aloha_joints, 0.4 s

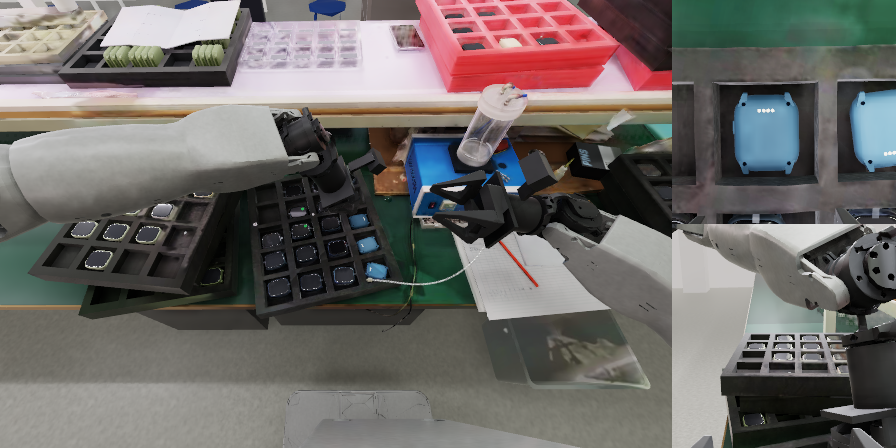R joints -7 -60 23 123 -64 2 46, 415 -93 264, 6 98 16, 100 -7 0, 49. L joints 87 48 -100 -110 61 53 24, 528 39 115, 9 -39 -92, -98 -21 0, 44. Torso joints -397. Base. Head 0 58. Camera 164 61 596, 54 1 -84, 0 -100 -1
[1.526, 0.832, -1.753, -1.922, 1.065, 0.923, 0.419, 0.48, -0.127, -1.047, 0.401, 2.148, -1.110, 0.028, 0.810, 0.54, -0.397, 0.000, 0.000, 0.000, 0.000, 1.008]

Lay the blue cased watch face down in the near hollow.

[1.529, 0.879, -1.738, -1.940, 1.041, 0.917, 0.441, 0.48, -0.127, -1.047, 0.401, 2.148, -1.110, 0.028, 0.810, 0.55, -0.397, 0.000, 0.000, 0.006, 0.000, 1.006]
